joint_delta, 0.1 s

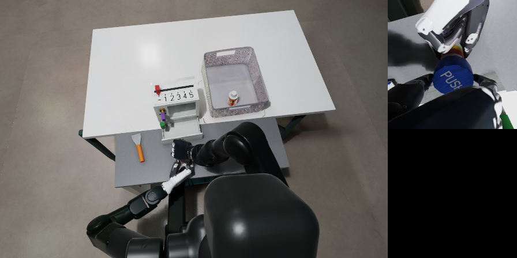R joints -128 1 135 -16 34 21 -24, 363 99 101, 17 -5 -98, 20 98 -1, 59, tips -15 71 175, -16 146 184, -23 96 122, -42 99 120, -60 102 115. L joints -15 40 -59 -18 150 9 0, 361 99 34, 98 -10 -15, -11 -99 -1, 44, tips -4 91 170, -6 152 180, 4 105 117, 24 109 118, 42 111 116. Camera 63 58 1043, 40 -1 -91, -8 -100 -2

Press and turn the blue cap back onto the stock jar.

R497498498501501498501455t500500500 L497504502502494500503456t500500500i500500500
